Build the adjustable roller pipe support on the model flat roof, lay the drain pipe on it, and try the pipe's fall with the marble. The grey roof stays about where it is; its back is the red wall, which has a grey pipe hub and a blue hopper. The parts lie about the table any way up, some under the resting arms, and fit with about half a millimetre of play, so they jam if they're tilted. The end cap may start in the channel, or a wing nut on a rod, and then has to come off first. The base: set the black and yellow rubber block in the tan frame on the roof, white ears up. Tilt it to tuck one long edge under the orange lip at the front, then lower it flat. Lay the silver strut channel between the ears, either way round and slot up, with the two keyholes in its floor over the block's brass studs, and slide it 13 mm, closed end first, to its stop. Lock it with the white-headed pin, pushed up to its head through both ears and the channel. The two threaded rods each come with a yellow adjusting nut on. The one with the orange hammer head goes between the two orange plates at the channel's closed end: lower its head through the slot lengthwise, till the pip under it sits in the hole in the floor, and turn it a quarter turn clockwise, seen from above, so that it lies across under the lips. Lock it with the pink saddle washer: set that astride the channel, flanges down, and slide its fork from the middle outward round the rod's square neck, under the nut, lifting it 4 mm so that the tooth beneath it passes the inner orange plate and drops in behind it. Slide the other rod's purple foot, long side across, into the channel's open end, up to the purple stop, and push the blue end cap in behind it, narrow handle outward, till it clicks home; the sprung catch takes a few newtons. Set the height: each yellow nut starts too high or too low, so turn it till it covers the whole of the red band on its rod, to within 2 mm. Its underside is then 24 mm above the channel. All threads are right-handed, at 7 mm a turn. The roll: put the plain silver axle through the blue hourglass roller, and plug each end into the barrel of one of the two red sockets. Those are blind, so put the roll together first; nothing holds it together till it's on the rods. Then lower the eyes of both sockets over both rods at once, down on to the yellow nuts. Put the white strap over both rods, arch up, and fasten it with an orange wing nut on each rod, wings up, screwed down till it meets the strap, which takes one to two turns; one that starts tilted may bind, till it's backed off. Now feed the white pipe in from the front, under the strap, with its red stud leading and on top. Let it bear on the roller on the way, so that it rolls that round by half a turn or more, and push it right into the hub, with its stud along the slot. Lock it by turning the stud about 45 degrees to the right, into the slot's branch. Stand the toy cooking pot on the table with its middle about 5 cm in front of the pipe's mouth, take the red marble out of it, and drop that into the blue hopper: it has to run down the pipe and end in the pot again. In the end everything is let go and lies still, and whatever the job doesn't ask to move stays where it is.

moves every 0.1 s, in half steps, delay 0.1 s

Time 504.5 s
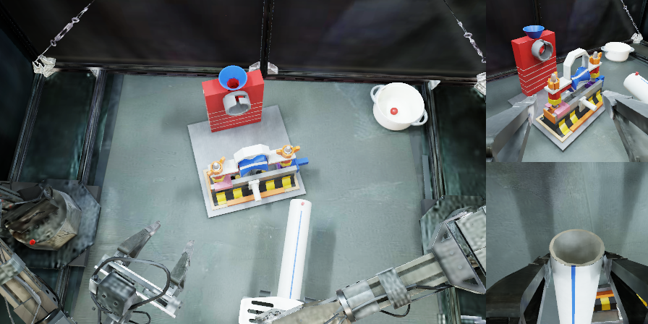C569 R521709259516597520401514510043 L470676285549508587587494452059

R488450546503460500490
R488454543503462500490
R490464533501476501490
R493480531500484500490
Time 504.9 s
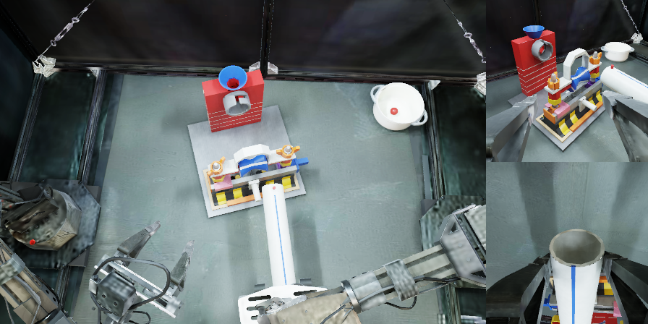C569 R520703264512596524402515487043 L470676285549508587587494451059

R497490532501488499490
R500496535503490497490
R503496533503490497490
R504498529501492499490
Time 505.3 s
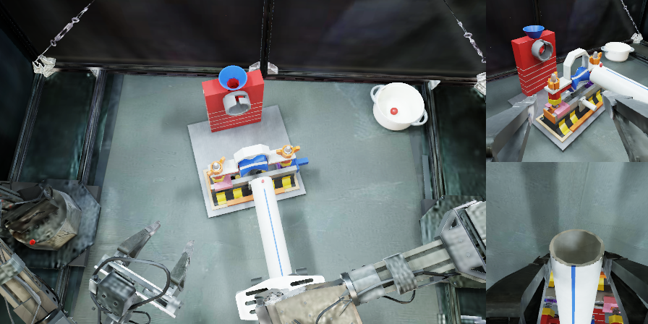C569 R519703268512596526403517481043 L470676285549508587587494451059

R504498526
R502498526501496499490
R504498526
R503500527
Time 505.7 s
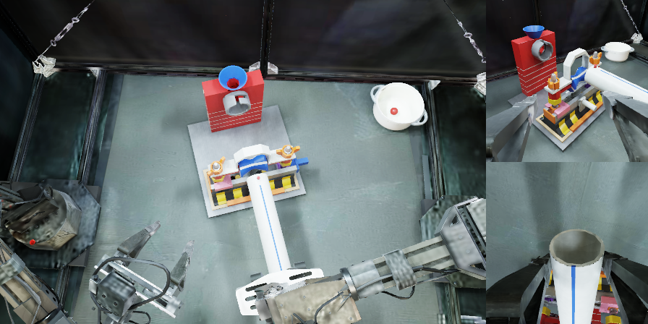C569 R518704270512596526404518478043 L470676285549508587587494451059

R505500520
R503496516
R505496512
R505496512
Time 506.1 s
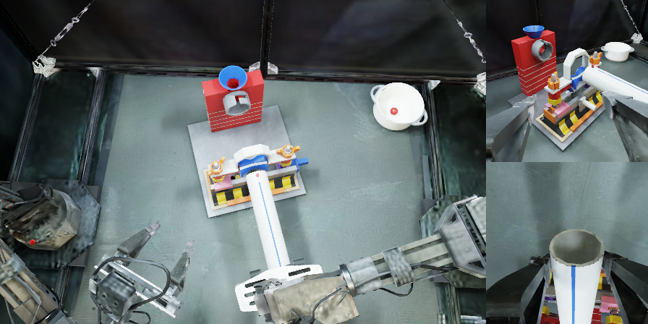C569 R518705271512596526404518478043 L470676285549508587587494451059

R505496512
R504496510
R501494507
hold
